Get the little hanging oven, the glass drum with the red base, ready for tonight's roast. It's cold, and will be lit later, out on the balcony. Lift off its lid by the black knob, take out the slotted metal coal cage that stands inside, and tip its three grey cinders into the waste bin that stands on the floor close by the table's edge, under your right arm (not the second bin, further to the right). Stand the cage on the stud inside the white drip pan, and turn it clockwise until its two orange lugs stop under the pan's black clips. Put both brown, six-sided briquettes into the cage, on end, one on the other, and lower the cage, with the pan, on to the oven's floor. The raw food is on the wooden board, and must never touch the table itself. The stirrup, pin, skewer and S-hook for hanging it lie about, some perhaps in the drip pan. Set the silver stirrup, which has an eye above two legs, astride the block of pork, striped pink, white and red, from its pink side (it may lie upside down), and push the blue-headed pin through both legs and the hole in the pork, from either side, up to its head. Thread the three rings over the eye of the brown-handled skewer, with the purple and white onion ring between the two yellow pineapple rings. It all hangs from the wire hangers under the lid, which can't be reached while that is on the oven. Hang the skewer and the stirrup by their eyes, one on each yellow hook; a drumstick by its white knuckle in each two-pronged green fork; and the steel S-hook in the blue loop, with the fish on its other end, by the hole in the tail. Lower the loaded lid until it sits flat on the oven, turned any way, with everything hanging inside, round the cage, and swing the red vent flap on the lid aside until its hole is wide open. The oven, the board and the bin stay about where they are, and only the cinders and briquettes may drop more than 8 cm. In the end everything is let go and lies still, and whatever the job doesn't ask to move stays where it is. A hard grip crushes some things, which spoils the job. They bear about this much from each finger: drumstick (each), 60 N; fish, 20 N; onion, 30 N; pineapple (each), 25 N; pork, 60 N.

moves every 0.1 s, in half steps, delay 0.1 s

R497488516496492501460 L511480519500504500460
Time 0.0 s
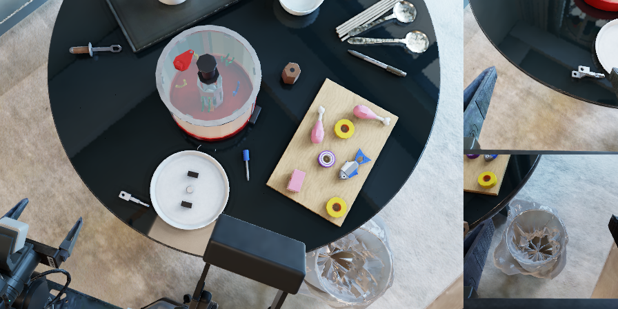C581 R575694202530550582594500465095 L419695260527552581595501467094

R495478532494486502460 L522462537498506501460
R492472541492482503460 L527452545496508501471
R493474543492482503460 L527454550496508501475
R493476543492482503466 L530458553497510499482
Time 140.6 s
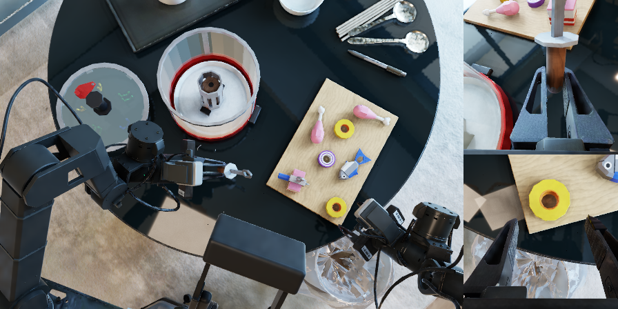C581 R562729257455577545570500571059 L496717279592539503494522403015

hold
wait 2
R489516506
R481528511
R476534511
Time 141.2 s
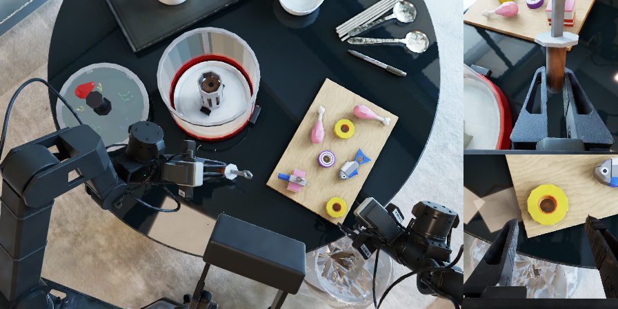C581 R560731259454576547570499571059 L496717279592539503494522403015

R484528504
R489522504
R491520505
R489520506
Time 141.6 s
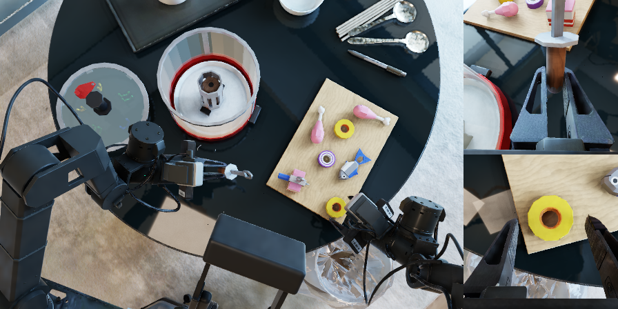C581 R558734261454576546570499571059 L496717279592539503494522403015

R494514502
R494512502
R496514506
R494516507
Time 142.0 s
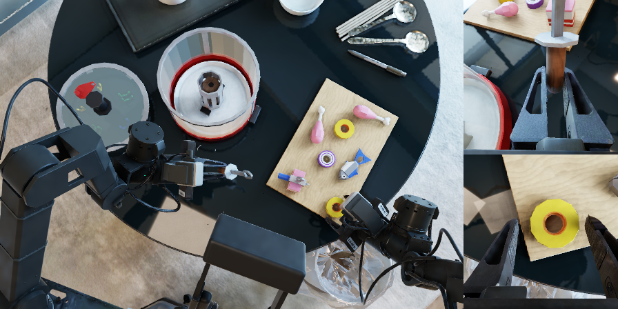C581 R556736261454576546570500571059 L496717279592539503494522403015

R495516504
R497510503499498498495
R498508501499498498495
R500504500500500500490
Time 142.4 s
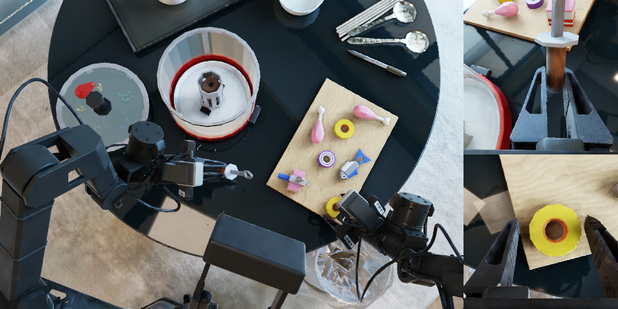C581 R555737262454576546570500572053 L496717279592539503494522403015

R501506497498500501490
R501506497497500499490
R501506497497500499490
R501504497500500500492
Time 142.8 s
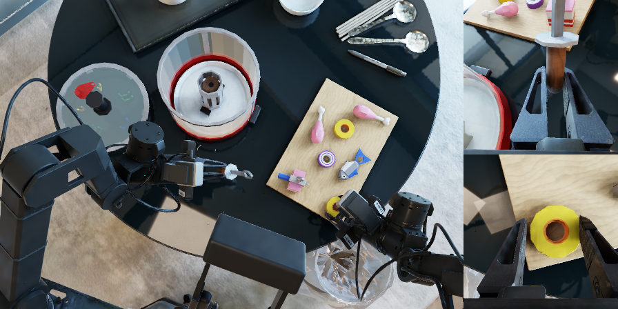C581 R555738262454576545570500572044 L496717279592539503494522403015

R502502499500500500495
R500502500500500500495
R499502498500500500505
hold
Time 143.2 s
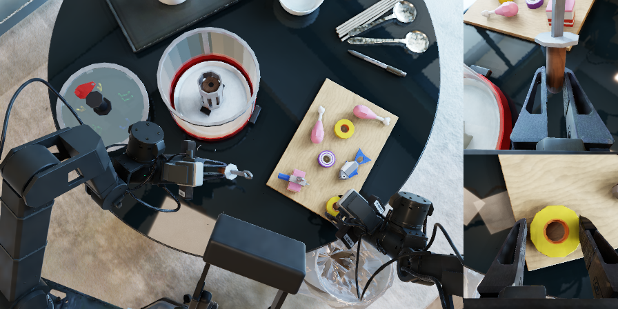C581 R555738262454576546570500572044 L496717279592539503494522403015

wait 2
R500470500
R498440501
R478412504503504509500
R457400512510508520500
R433410503510512528500
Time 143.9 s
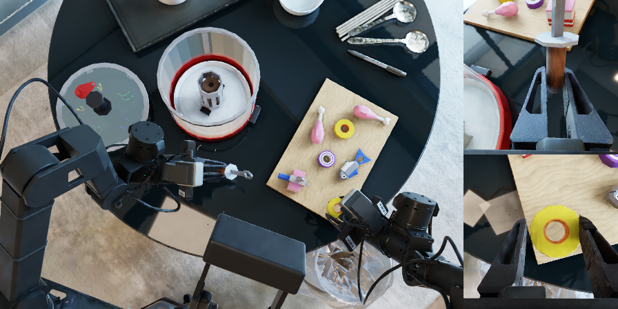C581 R552726262451573547572504569044 L496717279592539503494522403015

R418418498511514534500
R411424495509514537500
R413424496509514537500
R414422498511514536500
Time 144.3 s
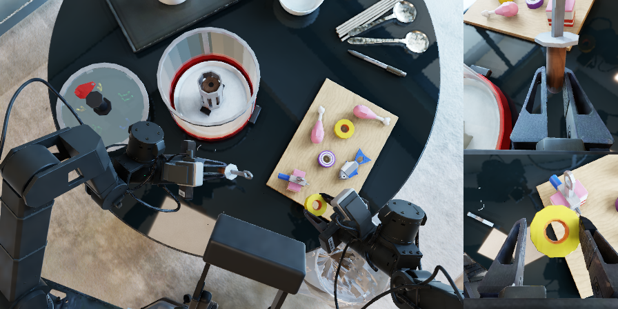C581 R536712263440557556577520561044 L496717279592539503494522403015

R414422498511514536500
R411422497511512536500
R411424495511512536500
R445452495508508523500
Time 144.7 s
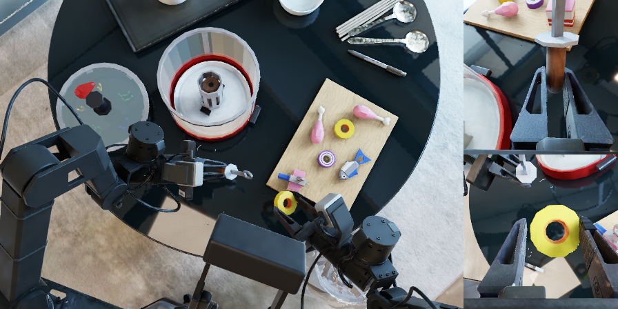C581 R519697263436537567576535554044 L496717279592539503494522403015

R476484494503500508500
R501500497
R502496499
R502494499
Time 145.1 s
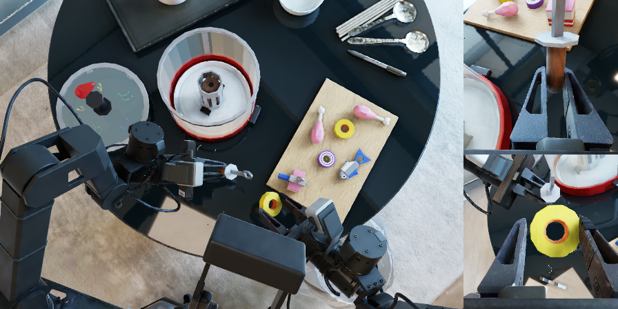C581 R516695262434534567575537555044 L496717279592539503494522403015

R502494499
R503496501
hold
hold
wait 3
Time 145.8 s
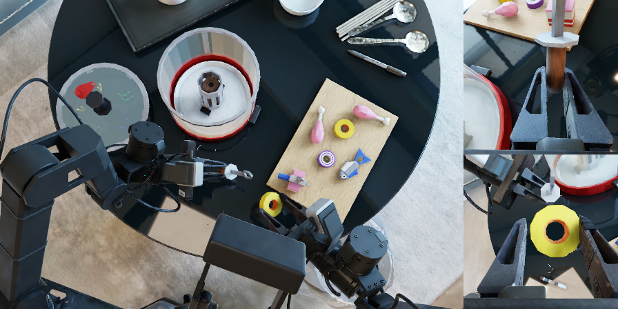C581 R516695262434534567575537555044 L496717279592539503494522403015

hold
R491492521
R480482539
R475474554503500503500
R473474555
R474490544
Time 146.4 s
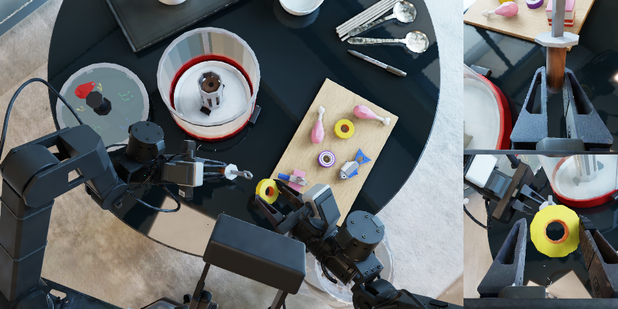C581 R513691270434534567575538555044 L496717279592539503494522403015

R475494535
R479508518
R482516509
R487518505504494499500
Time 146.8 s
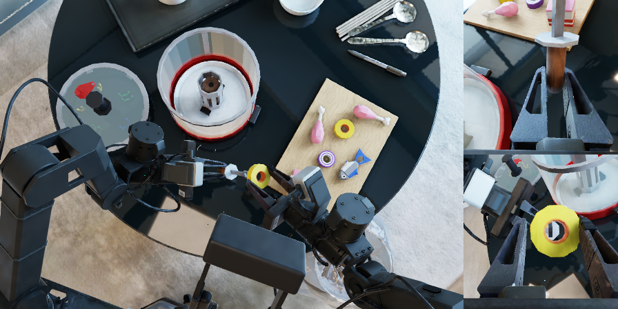C581 R510692275434533567575538555044 L496717279592539503494522403015

R491516505509486497500
R491514505511482496500
R494516507511484496500
R491516503511482496500
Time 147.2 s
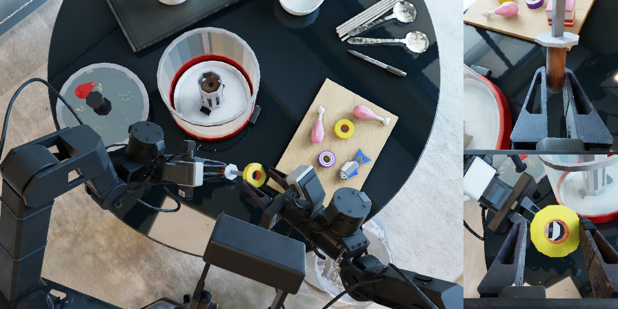C581 R508694275428530562569532565044 L496717279592539503494522403015

R492516503511482496500
R492516503511482494500
R490518502511482494500
R490520502509482495500
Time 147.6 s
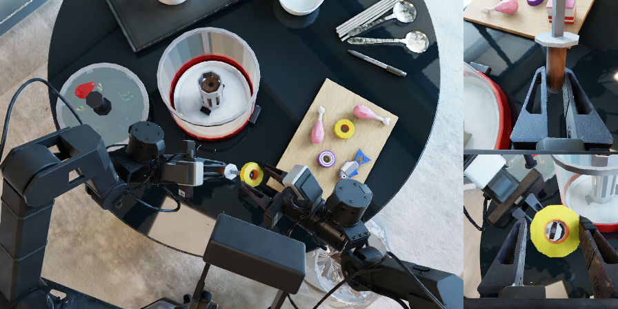C581 R506695275421527555561524576044 L496718279592540503494521402015

R491518503511482496500
R495512504508490497500
R500508504
R501504502
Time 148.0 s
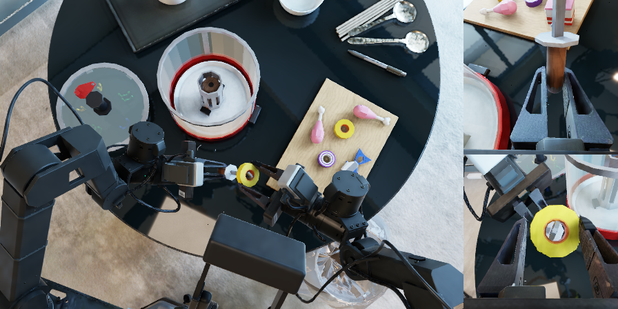C581 R505697275418526550555519581044 L496718278592539503494521402015

R501504502
R501504502
R501504502
R501504502
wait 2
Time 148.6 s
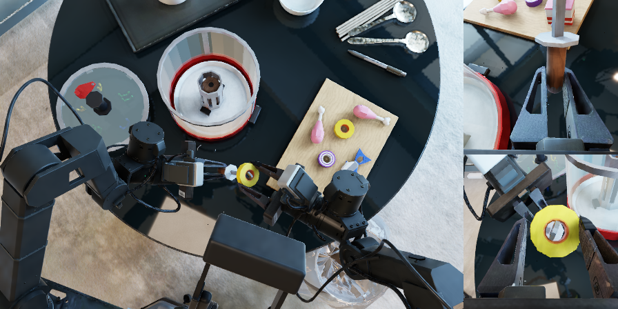C581 R505698276417526550555519581044 L496718278592539503494521402015

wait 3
R492508503
R486514503
R482520502
R482520502
R484516504
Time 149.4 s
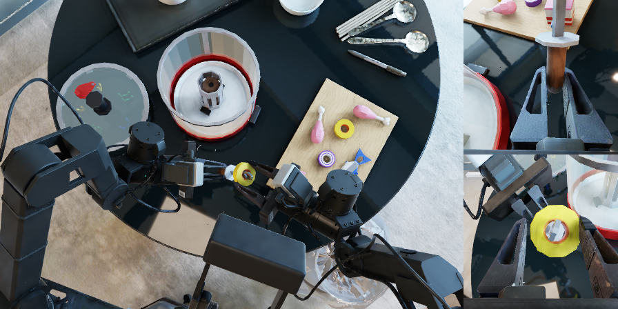C581 R503702276418527550556519581044 L496718278592539503494520402015

R488506502
R487504500
R487504500
R485508499
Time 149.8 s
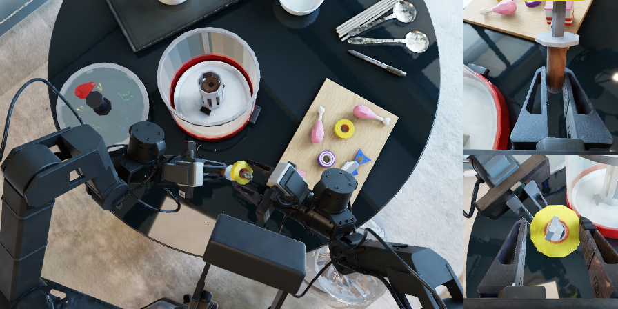C581 R502704277418527550556518581044 L496718278592539503494520402015

R485508501
R487506500
R491502499499500503514
R493496498499500503512
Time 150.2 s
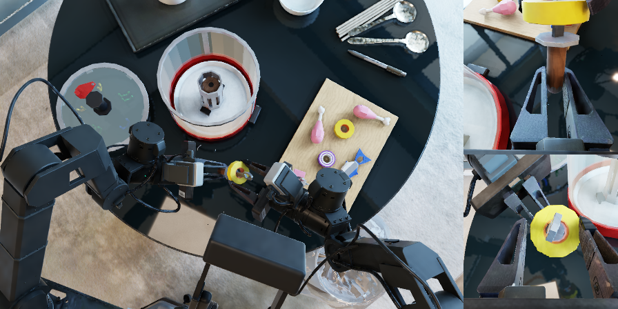C581 R501706278418527550556519581051 L496718278592539503494520402015

R495494498501498502508
R495496498
R495496498
R495496498
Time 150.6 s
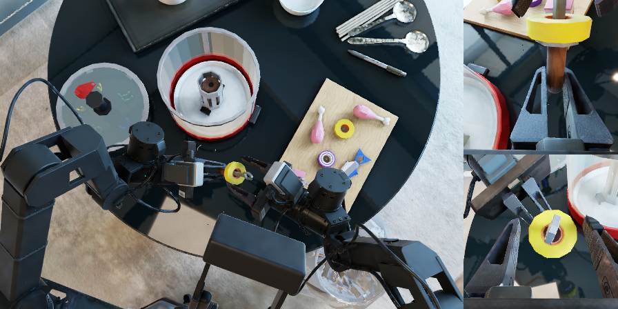C581 R500706278418527550556519581055 L496718278592539503494520402015

R495496498
R497498497
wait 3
R525492487
R552484472
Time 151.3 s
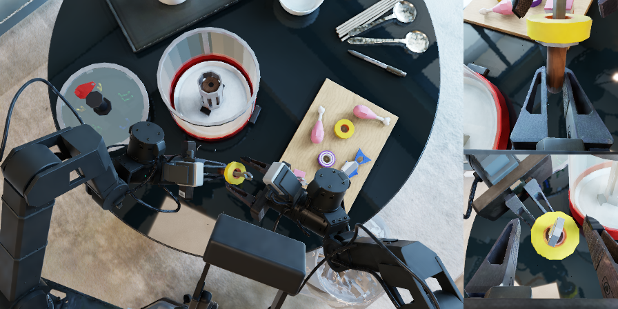C581 R500705277417526549555519581055 L496718278592539503494520402015

R551486477
R555478488499506492500
R561472492496508489500
R560470495497508491500
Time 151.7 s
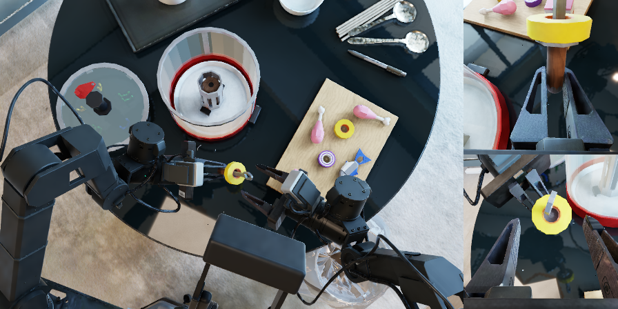C581 R510702272419530550556520580055 L496718278592539503494520402015

R565476510494510485500
R569486515489512476500
R570486521489512476500
R570492523492512479500
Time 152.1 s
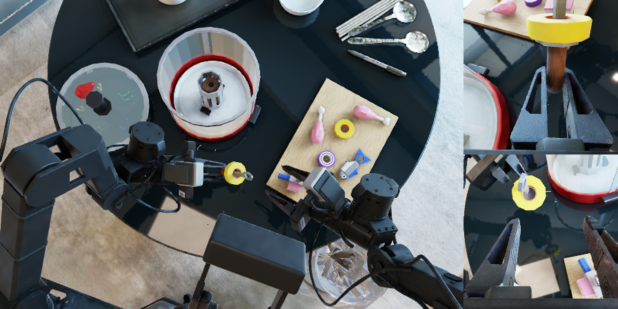C581 R524698275428545553564516575055 L496718278592539503494520402015

R573512524492514477500
R572524520489514476500
R565534519490510478500
R563542519490510480500
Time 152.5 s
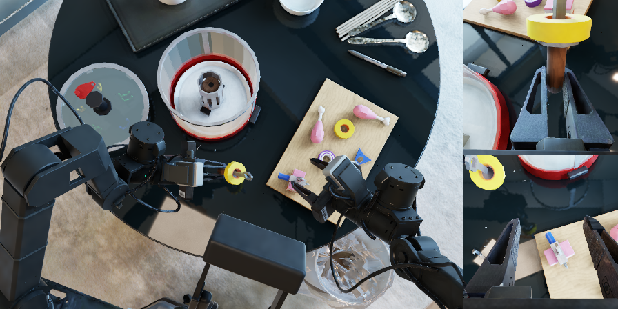C581 R537703278440558555572510569055 L496718278592539503494520402015

R564554517489512481500
R545540511491508486500
R540542511493506486500
R543552512494506485500
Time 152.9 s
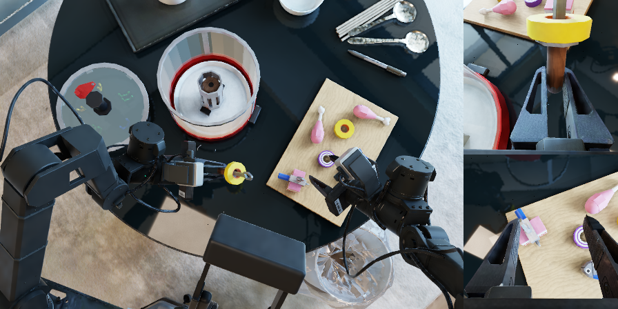C581 R545711281449566554576506565055 L496718278592539503494520402015

R549562512492508484500
R537550508491508488500
R529538509495506491500
R525534506497504492500
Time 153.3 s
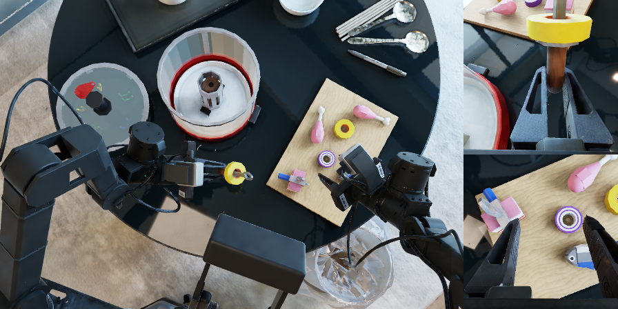C581 R551719282455572553579504562055 L496718278592539503494520402015

R525536506497504492500
R521532505497504492500
R517526505498502494500
R514520503499502496500
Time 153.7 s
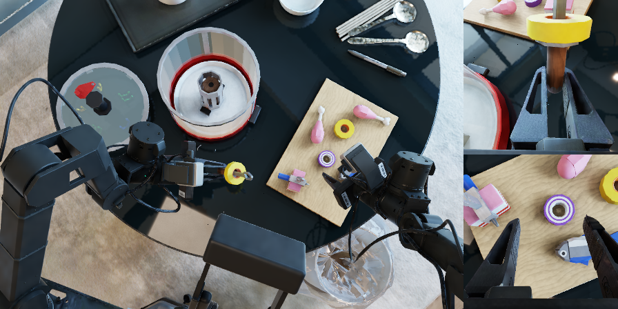C581 R554725283459575552580502560055 L496718278592539503494520402015

R514516503
R512516504499502496500
R512516504
R512516504499502496500
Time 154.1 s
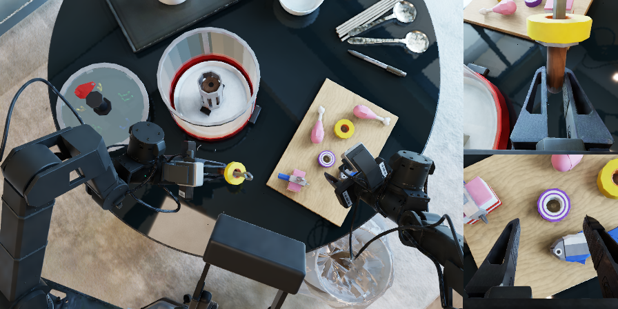C581 R556728283460576552580501560055 L496718278592539503494520402015

R511512502
R507506502
R505502502
R505502502
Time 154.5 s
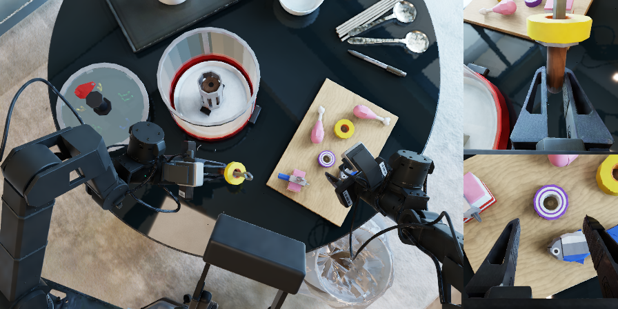C581 R557729284462576552581500559055 L496718278592539503494520402015

R505502502
R504502500
R504502500
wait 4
R490514508
R481526513
R477532513
R479522508
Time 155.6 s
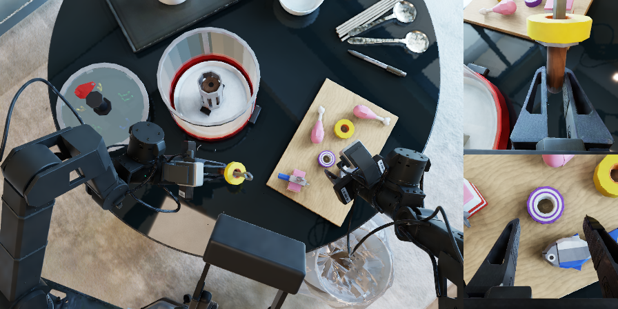C581 R555733285463577552581500559055 L496718278592539503494520402015

R486516509
R487512511
R486514509
R489508504
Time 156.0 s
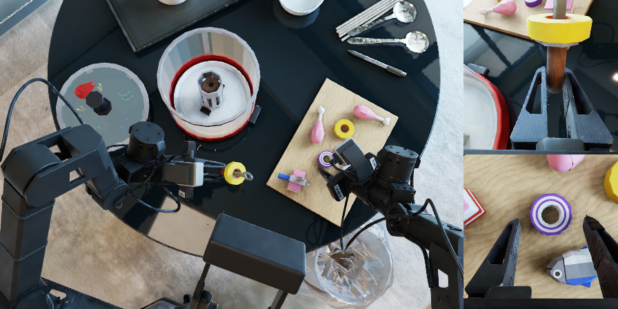C581 R554736287463577552581500559055 L496718278592539503494520402015

R491506505
R492508507
R490510508
R489512506
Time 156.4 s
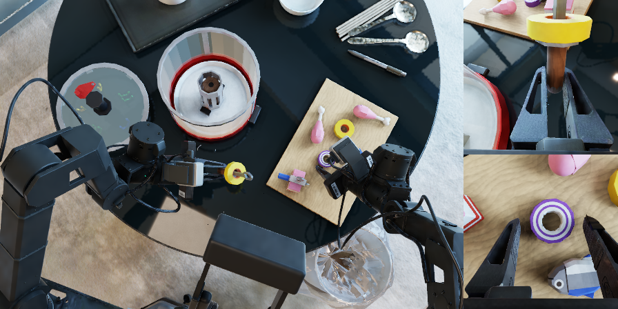C581 R553738288463577552581500559055 L496718278592539503494520402015

R491506505501500502494
R494500502501500502494
R496500500498500501489
R496500500498500501489
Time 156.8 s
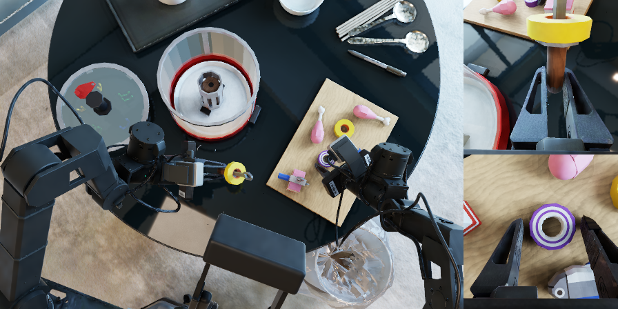C581 R552738289462576553581499559047 L496718278592539503494520402015

R496500500498500501489
R495502498499500503489
R496500500501500502492
R497502499500500500494
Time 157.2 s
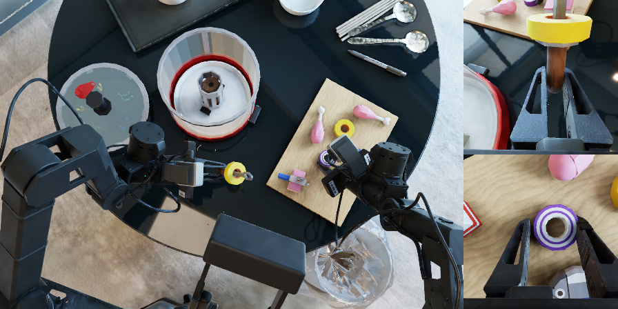C581 R552738289462576553581500558038 L496718278592539503494520402015

R498500501500500500494
R500500500500500500504
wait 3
R500470500
R500442500
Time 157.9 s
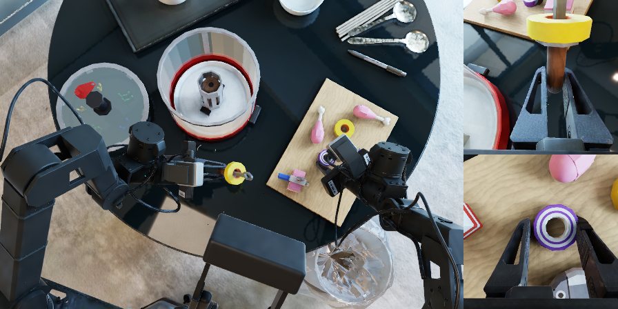C581 R552738289462577552581500559038 L496718278592539503494520402015

R490418497504500505500
R484406497507500508500
R467406480508502516500
R450406467508502523500
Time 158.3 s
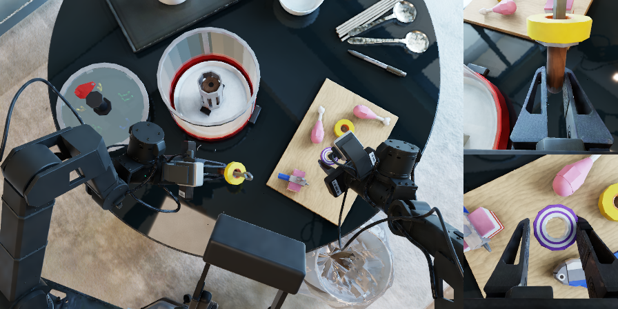C581 R548720287458572555582505557038 L496718278592539503494520402015

R439410456508502527500
R435412456511502530500
R431420451512502532500
R427426448510502533500
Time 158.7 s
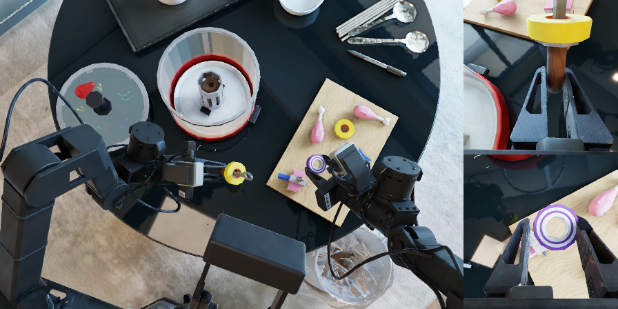C581 R537706280447560560582517555038 L496718278592539503494520402015

R433442450509502531500
R444456457510502526500
R455470464507502519500
R472480476504500511500
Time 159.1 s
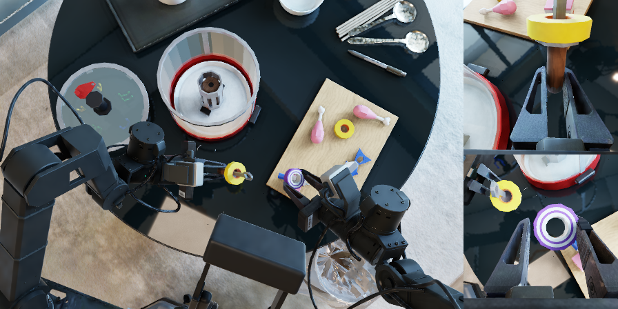C581 R525697272438546564578530555038 L496718278592539503494520402015

R477486483506502511500
R477490483506502511500
R475494479503500509500
R481496484501500508500
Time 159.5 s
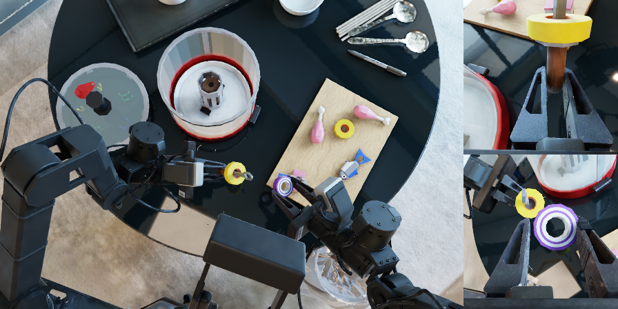C581 R520694268435539566576534555038 L496718278592539503494520402015

R485496488503502508500
R486500490502502506500
R485500488502500506500
R488500490500500506500
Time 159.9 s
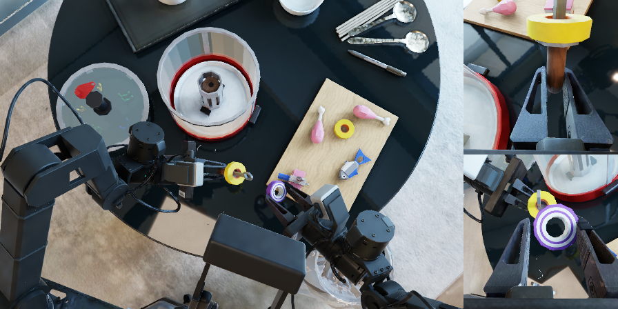C581 R518693267434535567575536555038 L496718278592539503494520402015

R488498490
R492500495
R497500497
hold
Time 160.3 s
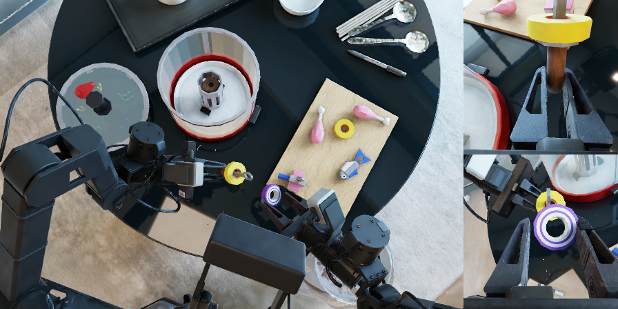C581 R516693266434534567575537555038 L496718278592539503494520402015

hold
R486494520501500502500
R473488542
R468488546
R470492539
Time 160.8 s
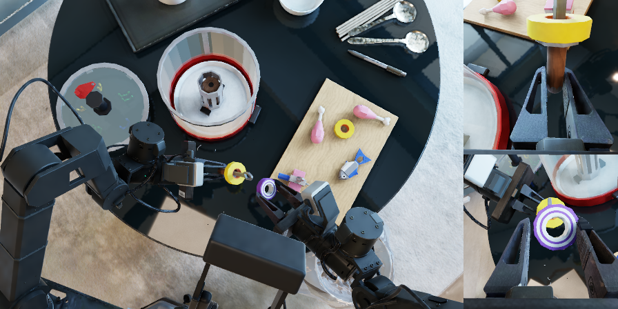C581 R512692272433534567574538555038 L496718278592539503494520402015

R479504523
R483514511
R491516505506494498500
R493514505511486496500
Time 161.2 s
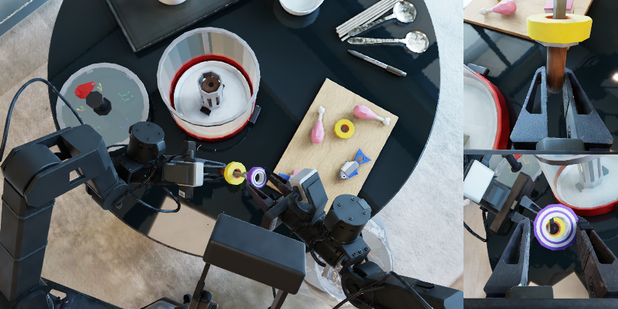C581 R509694274433533566574537556038 L496718278592539503494520402015

R496512506513482495500
R498512507513484495500
R496512506511484496500
R493512505511484496500
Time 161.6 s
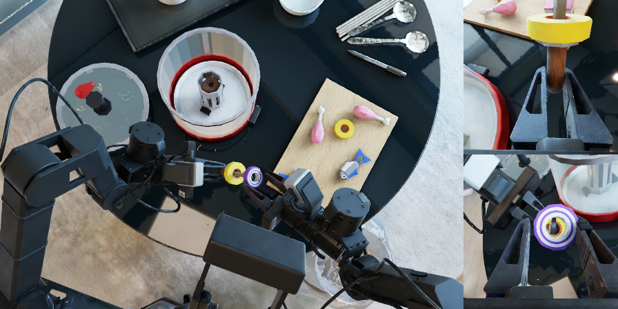C581 R507696274425529559566528570038 L496718278592540503494520402015

R495514504511482496500
R494516502511482496500
R495516504511484494500
R495518504511484494500
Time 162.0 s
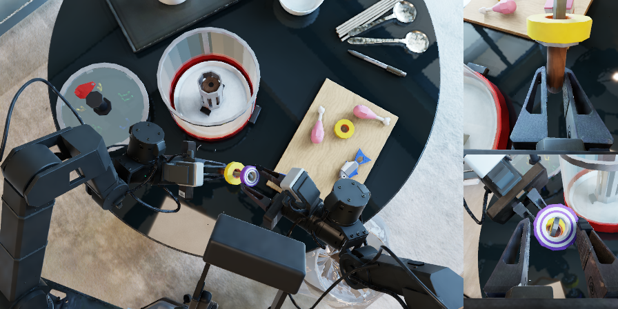C581 R506698275419527553558521578038 L496718278592540503494520402015

R499512503506490498500
R503508501
R503504501
R503504501
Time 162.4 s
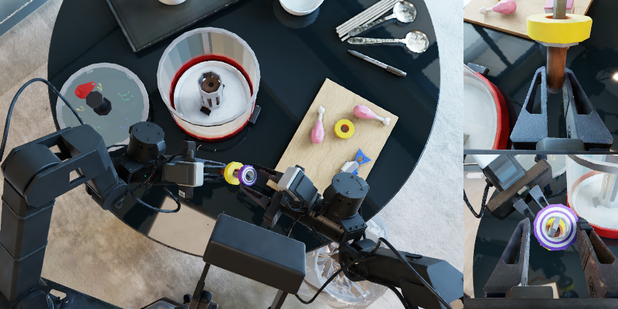C581 R505699275417526550555518581038 L496718278592540503494520402015

R503502501
R503504501
R503504501
R503504501
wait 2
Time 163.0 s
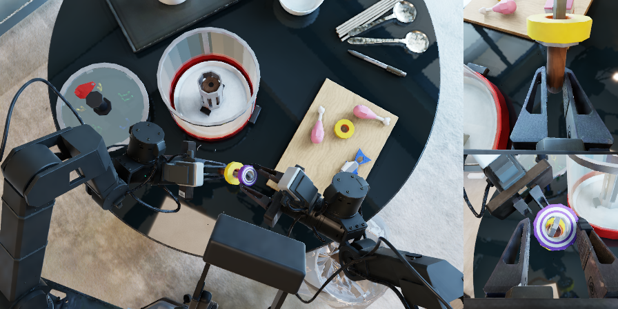C581 R505699275417525550554518582038 L496718278592540503494520402015

R494508500
R488514502
R488512502
R490510502
R490510502
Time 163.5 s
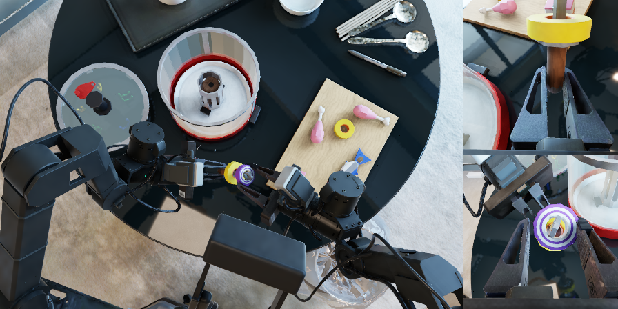C581 R504701276417526550555518582038 L496718278592539503494521402015

R488512502
R486510503
R486506503
R490506502
